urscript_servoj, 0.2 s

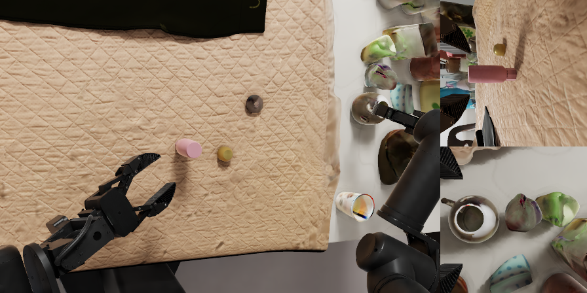R joints -7 -19 -25 -90 57 81 75, 309 -558 90, 20 -6 -98, -27 -96 1, 105. L joints -4 63 -78 -119 -160 5 -15, 178 25 118, 44 -76 -47, 86 50 0, 56. Camera 301 205 870, -9 -37 -92, 4 -93 37
servoj([-0.1226, -0.3366, -0.4401, -1.5717, 0.9933, 1.4169, 1.3145]) # right
rq_move(0) # right
servoj([-0.0721, 1.0931, -1.3606, -2.0747, -2.7879, 0.0946, -0.2645]) # left
rq_move(118) # left

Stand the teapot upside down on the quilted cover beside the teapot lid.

servoj([-0.1938, -0.2667, -0.5206, -1.4229, 0.9138, 1.2637, 1.1391]) # right
rq_move(115) # left
